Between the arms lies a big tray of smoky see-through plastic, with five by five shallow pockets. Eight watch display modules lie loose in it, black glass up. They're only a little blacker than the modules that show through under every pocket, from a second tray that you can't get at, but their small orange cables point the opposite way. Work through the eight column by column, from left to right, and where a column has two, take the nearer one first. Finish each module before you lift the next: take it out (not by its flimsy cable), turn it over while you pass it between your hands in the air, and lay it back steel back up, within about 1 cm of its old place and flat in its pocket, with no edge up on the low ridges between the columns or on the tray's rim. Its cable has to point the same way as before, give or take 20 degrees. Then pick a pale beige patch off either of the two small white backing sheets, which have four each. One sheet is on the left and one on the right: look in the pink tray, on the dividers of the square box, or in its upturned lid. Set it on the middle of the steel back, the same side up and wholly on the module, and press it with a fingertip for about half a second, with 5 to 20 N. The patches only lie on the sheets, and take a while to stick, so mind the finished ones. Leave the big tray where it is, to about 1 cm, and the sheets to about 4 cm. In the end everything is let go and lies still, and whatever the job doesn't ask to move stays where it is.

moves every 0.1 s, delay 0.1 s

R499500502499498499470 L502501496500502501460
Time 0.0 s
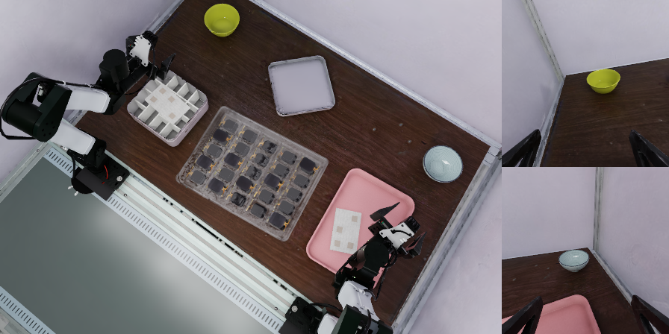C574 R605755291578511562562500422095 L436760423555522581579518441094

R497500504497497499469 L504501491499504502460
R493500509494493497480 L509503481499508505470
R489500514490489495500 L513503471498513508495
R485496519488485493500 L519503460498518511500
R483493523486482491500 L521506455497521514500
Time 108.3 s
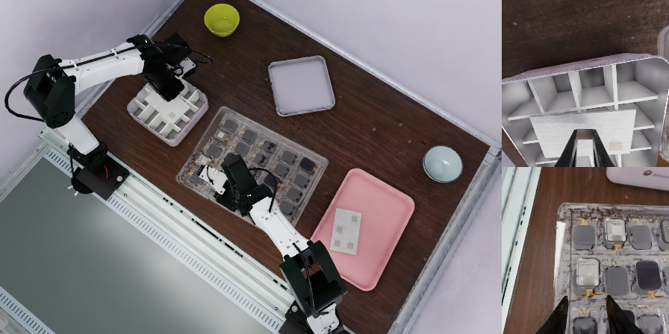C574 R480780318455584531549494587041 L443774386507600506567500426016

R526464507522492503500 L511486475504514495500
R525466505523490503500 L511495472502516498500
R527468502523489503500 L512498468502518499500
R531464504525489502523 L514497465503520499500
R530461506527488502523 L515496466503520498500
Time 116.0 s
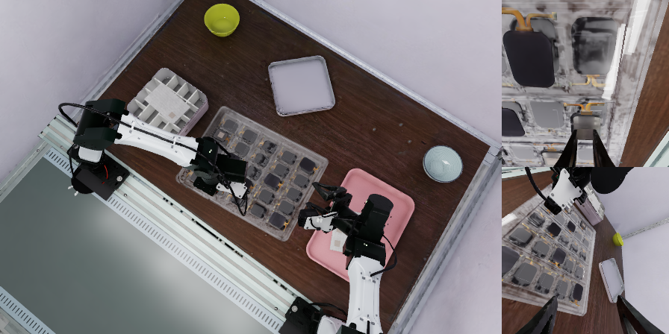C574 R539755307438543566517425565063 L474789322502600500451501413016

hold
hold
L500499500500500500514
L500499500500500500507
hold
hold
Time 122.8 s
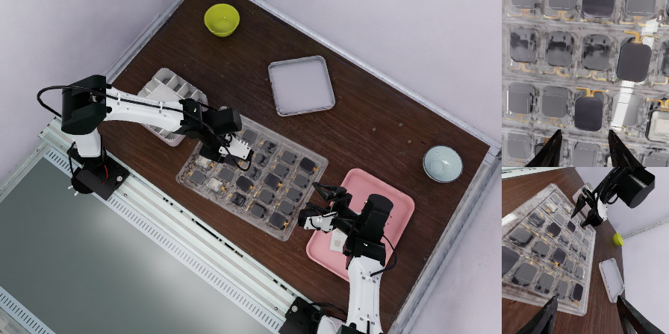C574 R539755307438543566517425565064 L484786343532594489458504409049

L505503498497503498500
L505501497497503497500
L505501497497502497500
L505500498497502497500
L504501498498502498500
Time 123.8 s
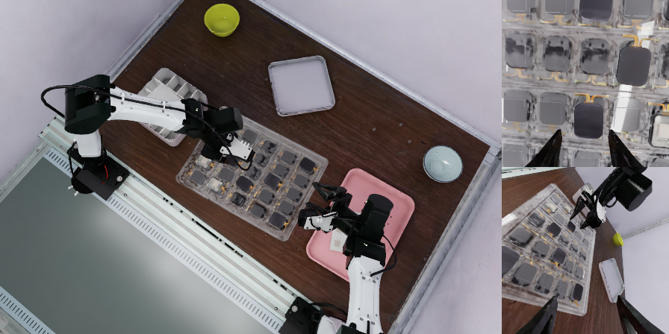C574 R539755307438543566517425565064 L485787342533593486456502410049

hold
L499504498500501501500
L499506497
L499507496500502502500
L498509496500502502500
L499508497500502502500
L499506497
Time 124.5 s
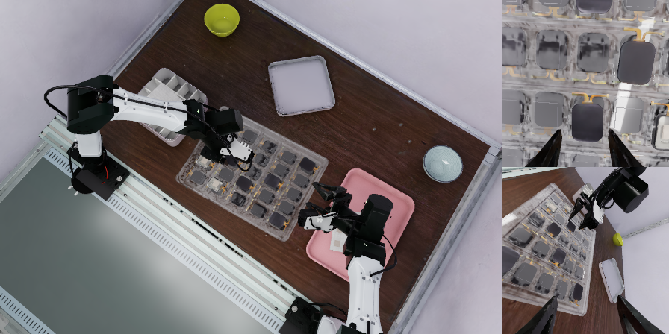C574 R539755307438543566517425565064 L485789342531594486455501410049

L499506497500501502500
L499505497
L500504497
L500503498
L500503498
L500503498
L500503498
L500503497
L500503498
L500503499
L500503498500500501476
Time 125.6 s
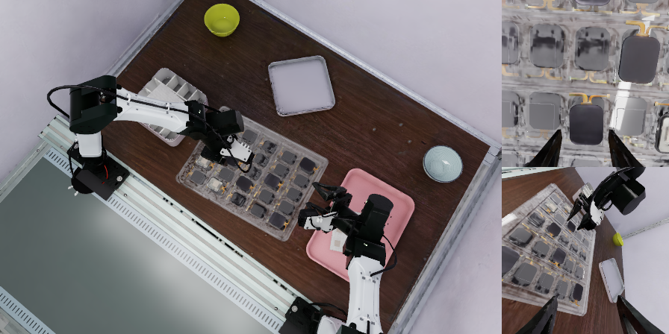C574 R539755307438543566517425565064 L484790342530594485455501411049

L500503499500500501476
L500503500501500501484
L500502502502500501493
L500502502502500501493
L500502502502500501493
L500502502
L500503502
L501498502502500500490
L502492503502500498490
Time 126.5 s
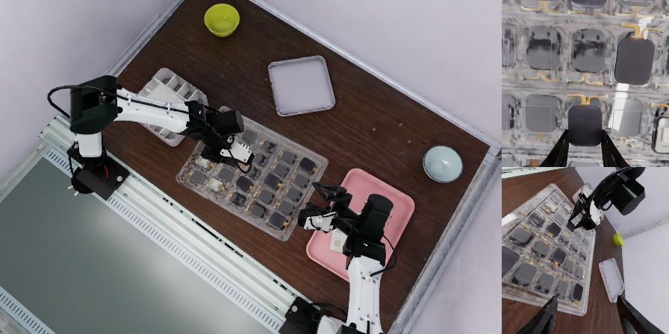C574 R539755307438543566517425565064 L484791341530594484454499411033

L504481504502499495490
L507469505502498492504
L510459504498497489500
L513449503495495487490
L514447501488492488490
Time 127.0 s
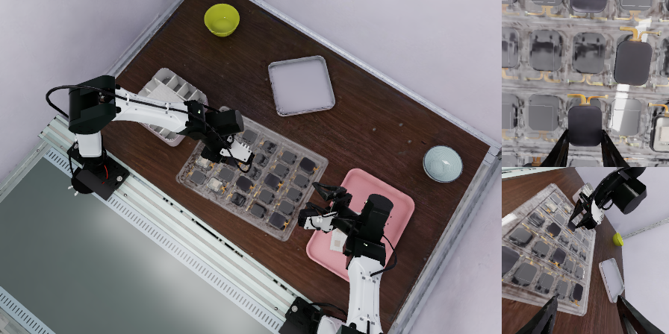C574 R539755307438543566517425565064 L485789341532593484455500411033

L514451498482490490490
L513457497477489493504
L512460494474489495500
L511460492472489496490
L511461490471489496490
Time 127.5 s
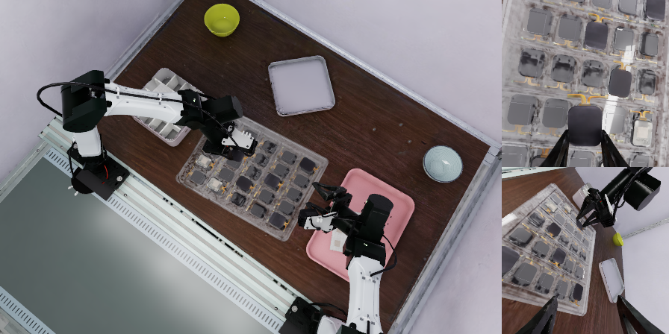C574 R539755307438543566517425565064 L488780341540587471464486408033

L510464490470489497490
L510466490470489498504
L511466490470489497500
L514466491470489497490
R497500502502498500500 L515464492470489496490
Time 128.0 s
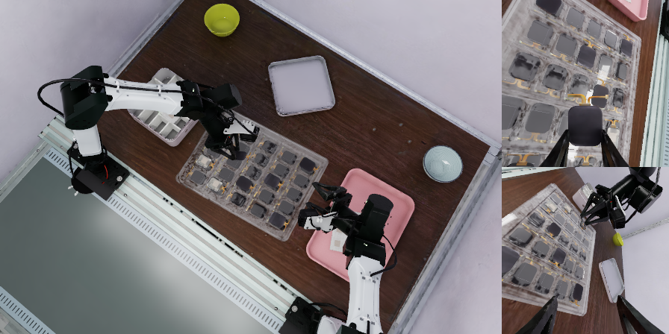C574 R539755307438543566517425565064 L490774339545575452477457413033

R494499503504497500500 L514465492470489496490
R489498508509495499500 L513466493470489496504
R484496513513493499500 L511468492470489496500
R479495517517491499500 L509470492469490497490
R476497519519489500500 L509468493470490497490
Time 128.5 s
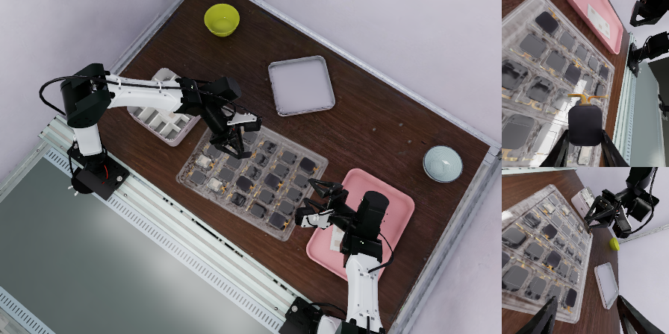C574 R536754310436539566512421559064 L494768337553558438489432427033

R474495520522488501500 L511465495470490496490
R474492521524488501500 L511464495470490495504
R474489520526488500500 L511463495470491495500
R474486520527488500500 L511461494471491494490
R474485520527488500500 L512458496472491493490
